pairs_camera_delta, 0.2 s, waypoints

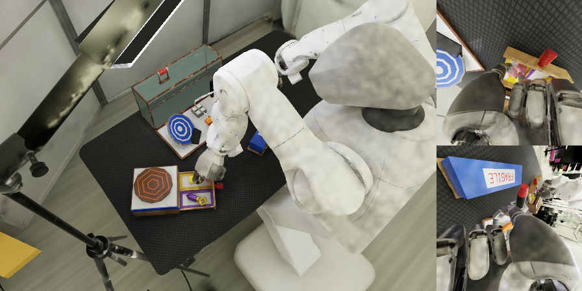R 176 -176 1210, -15 96 23, 39 28 -88, 20, tips -38 -84 196, -37 -111 197, -18 -77 99, 1 -78 93, 19 -85 82. L -50 110 1095, 2 44 90, -36 84 -40, 24, tips -45 82 195, -45 114 197, -21 74 101, -1 77 95, 18 83 84. Camera 1043, 0 -52 -86

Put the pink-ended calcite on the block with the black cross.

R: position x=+0 y=+0 z=+0 rotation rx=+0.0 ry=-0.1 rz=-0.1 grip=-20 thumb thumb_x=+0 thumb_y=+1 thumb_z=+0 index index_x=+0 index_y=+0 index_z=+0 | L: position x=+0 y=-1 z=-3 rotation rx=+0.1 ry=+0.0 rz=+0.1 grip=-24
